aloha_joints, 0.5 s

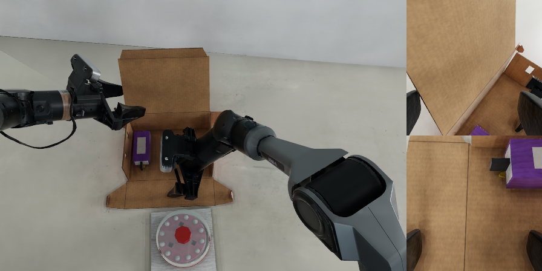R joints 36 131 -88 49 43 -97, 328 77 15, -8 56 -83, 99 14 0, 91. L joints 5 111 -59 92 -48 -65, 439 181 131, 52 -68 -51, -71 -68 19, 84. Camera 21 -21 713, 51 5 -86, 9 -100 0
[0.089, 1.933, -1.029, 1.600, -0.831, -1.130, 0.85, 0.635, 2.286, -1.530, 0.858, 0.751, -1.694, 0.92]

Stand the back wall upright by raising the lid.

[0.084, 1.933, -1.028, 1.604, -0.836, -1.130, 0.85, 0.647, 2.318, -1.518, 0.833, 0.739, -1.690, 0.93]
